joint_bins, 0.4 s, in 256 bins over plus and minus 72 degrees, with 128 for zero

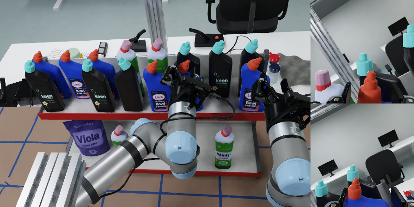R joints 68 -95 112 -197 -67 25, 638 -379 577, 100 0 0, 0 -90 -43, 62. L joints -127 -129 -57 5 129 30, 716 -131 557, 100 0 0, 0 -86 -52, 55. Camera 13 -198 1196, 65 17 -74, 11 -99 -13

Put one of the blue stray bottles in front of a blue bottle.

128 128 128 128 128 128 179 128 128 128 128 128 128 6
